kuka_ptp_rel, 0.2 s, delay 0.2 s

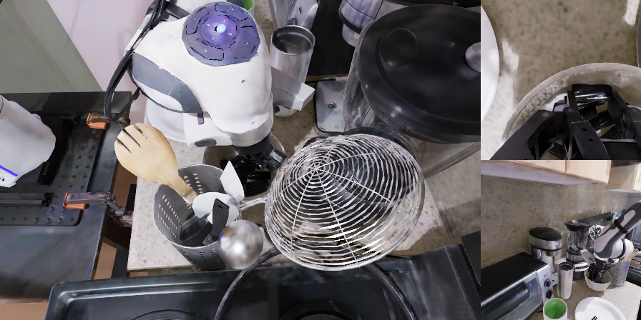R joints -8 17 0 -136 23 157 98, 532 -61 36, 15 15 -98, 78 -63 2, 37. Camera 498 -343 546, 0 48 -88, 100 -2 -1

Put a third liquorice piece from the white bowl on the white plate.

PTP_REL {A1 0.26, A2 -2.11, A3 -0.78, A4 -0.37, A5 -1.31, A6 -1.78, A7 1.01}
GRIP(0.0)
